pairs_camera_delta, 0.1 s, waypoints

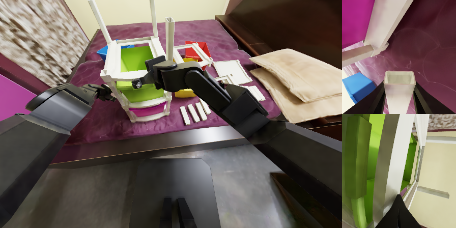R -83 -185 406, -52 -46 72, -21 -75 -63, 0. L -436 -151 727, 22 -9 97, -47 86 19, 38. Base. Camera 667, 0 -50 -87

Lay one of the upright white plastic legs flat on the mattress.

R: position x=+2 y=+11 z=+19 rotation rx=-1.7 ry=+1.1 rz=-0.9 | L: position x=+4 y=-5 z=+3 rotation rx=+0.4 ry=+0.2 rz=+0.4 grip=-38 | base forward=+0 left=+0 turn_left=+0.0
